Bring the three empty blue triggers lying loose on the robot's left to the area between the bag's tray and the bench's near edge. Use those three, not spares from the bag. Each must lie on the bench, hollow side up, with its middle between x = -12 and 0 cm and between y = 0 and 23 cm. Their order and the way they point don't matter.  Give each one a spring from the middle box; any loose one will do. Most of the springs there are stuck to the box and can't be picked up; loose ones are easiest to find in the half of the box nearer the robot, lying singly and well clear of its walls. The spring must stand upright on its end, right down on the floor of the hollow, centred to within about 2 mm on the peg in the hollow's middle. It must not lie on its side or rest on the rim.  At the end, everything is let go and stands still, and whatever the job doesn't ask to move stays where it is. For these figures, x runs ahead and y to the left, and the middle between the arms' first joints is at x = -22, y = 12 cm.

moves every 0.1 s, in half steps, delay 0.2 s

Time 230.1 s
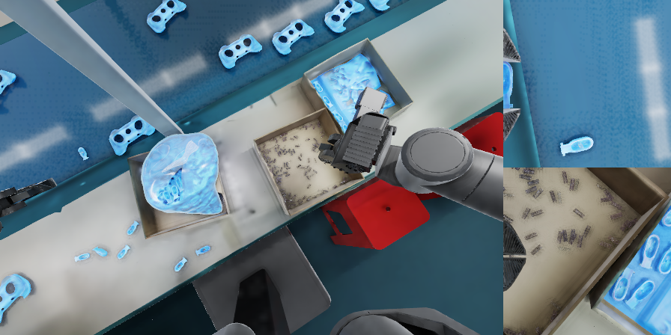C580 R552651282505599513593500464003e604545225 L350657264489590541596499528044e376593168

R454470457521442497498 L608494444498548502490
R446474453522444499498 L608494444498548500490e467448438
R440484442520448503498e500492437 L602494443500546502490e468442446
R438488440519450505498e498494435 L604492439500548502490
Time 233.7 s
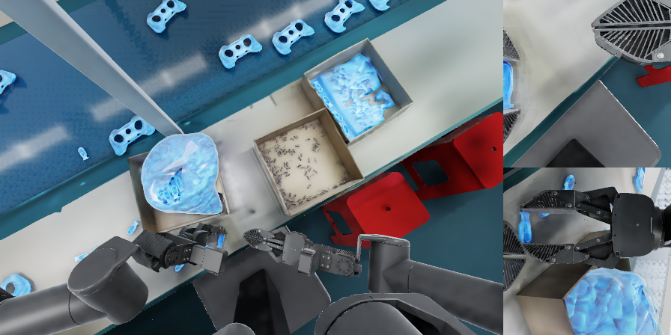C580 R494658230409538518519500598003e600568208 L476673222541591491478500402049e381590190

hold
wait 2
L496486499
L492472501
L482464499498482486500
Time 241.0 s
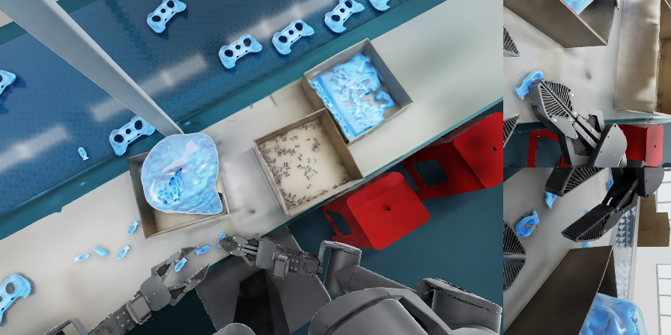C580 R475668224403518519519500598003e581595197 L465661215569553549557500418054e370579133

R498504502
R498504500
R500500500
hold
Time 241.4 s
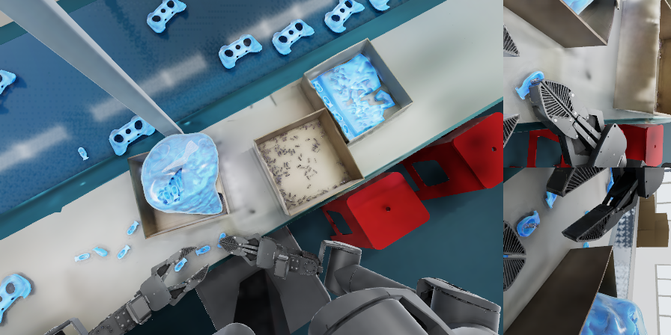C580 R475668224403517518519500598003e581595197 L465661215569553549557500418054e370579133

hold
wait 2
R500500500500500500522 L495498495
R500500500500500500522 L487496490
R515496496500500500518 L475494480
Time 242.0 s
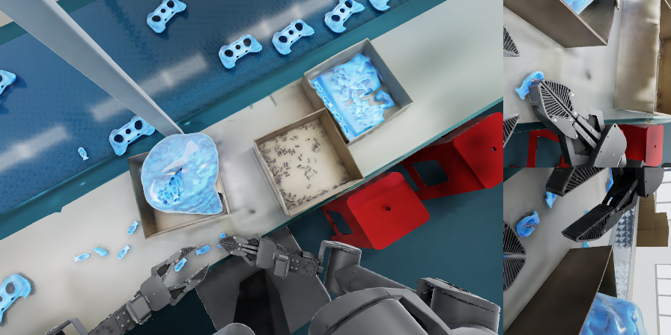C580 R475668224403517519519500598004e581595197 L464661215569553549557500418054e369578133

R529490494500500500507 L466490472
R555470494499500494500 L457488465
R575450497498500486500 L451486462
R576440495497498481500 L456490467
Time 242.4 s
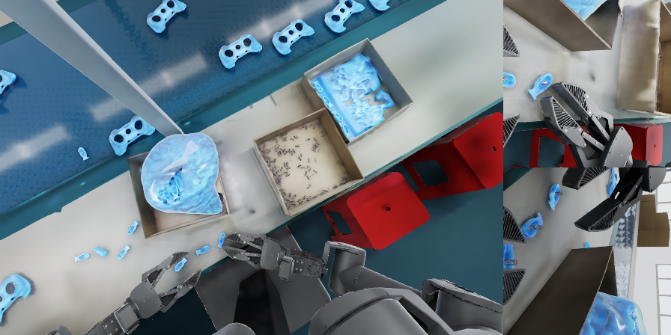C580 R479667224404518519519500598023e584591198 L459659211569553549557500418054e368572130

R563440496495498481500 L464494472
R543454496496500485500 L477496478
R527468494496498489500 L484498483
R513482496 L493500491
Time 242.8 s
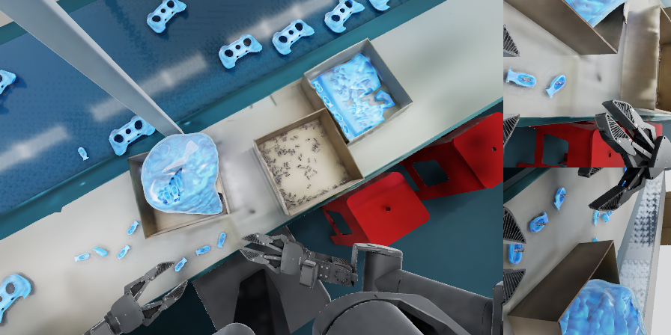C580 R493657224407531519519499598023e597573203 L451656206569553549557501418054e366564127

R502490498e503490496 L497504493
Re498500490 L501504496
L501502496
L501502496
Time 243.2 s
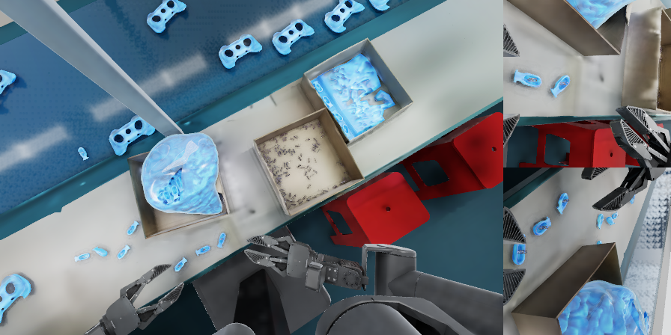C580 R495654224408535517518500598023e600566205 L449655204569553549557501418054e366562126

L501502496
hold
hold
hold
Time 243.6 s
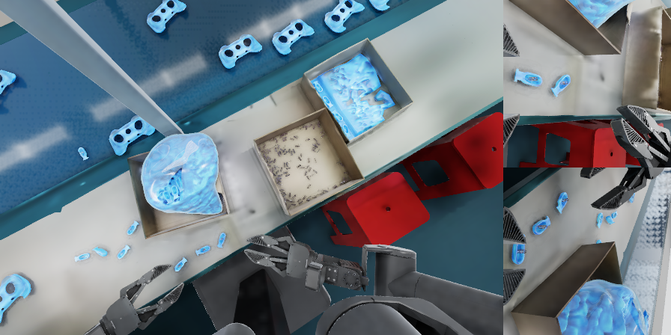C580 R495654224408535517518500598023e600566205 L449656204569553549557500418054e366562126

hold
hold
hold
hold
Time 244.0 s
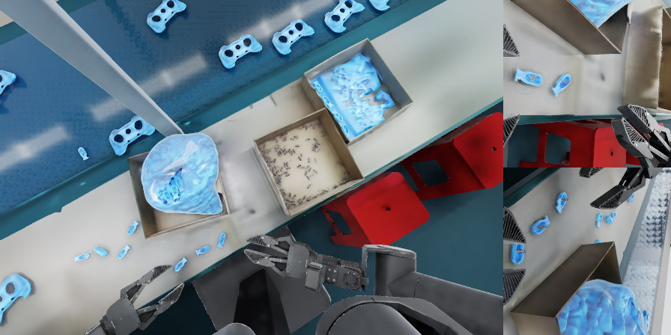C580 R495654224408535517518500598023e600566204 L449656204569553549557500418054e366562126

hold
hold
hold
hold
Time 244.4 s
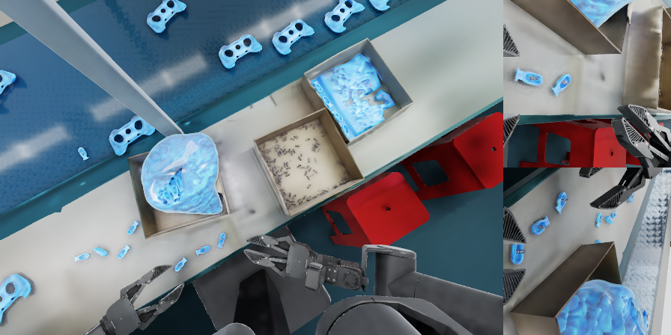C580 R495654224408534517518500598023e600566204 L449656204569553549557500418054e366562126

hold
hold
hold
hold
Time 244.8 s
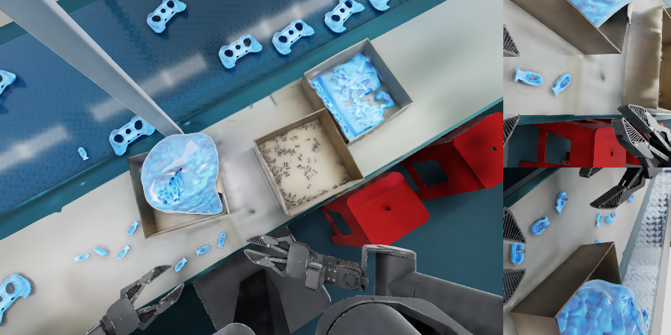C580 R495654224408534517518500598023e600566204 L449656204569553549557500418054e366562126

done
